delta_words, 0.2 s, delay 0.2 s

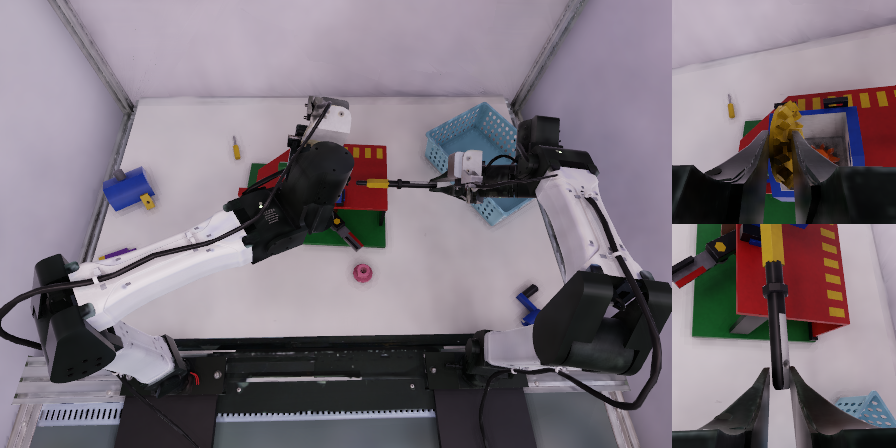R 204 621 417, -86 42 27, 6 -46 89, 13. L -44 520 428, -5 17 98, 97 23 1, 14. Camera 837, 1 88 47, 100 -1 0

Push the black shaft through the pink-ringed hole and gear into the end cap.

R left 8 up 8 away 18 tipaway 2 cw 1 close 13 L right 2 down 20 away 3 ccw 3 tipleft 2 close 14
